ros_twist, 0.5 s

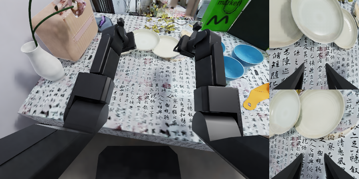R 689 -198 114, 53 30 -79, -9 -91 -41, 40. L 712 39 115, 47 -40 -79, -9 -91 41, 40. Base. Camera 218 24 543, 50 0 -87, 0 -100 0

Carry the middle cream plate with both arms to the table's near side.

right_twist: {linear: {x: 0.000, y: 0.000, z: 0.000}, angular: {x: 0.00, y: 0.00, z: 0.00}}
right_gripper: {position: 0.040}
left_twist: {linear: {x: 0.000, y: 0.000, z: 0.000}, angular: {x: 0.00, y: 0.00, z: 0.00}}
left_gripper: {position: 0.040}
cmd_vel: {linear: {x: 0.049, y: -0.010}, angular: {z: 0.032}}
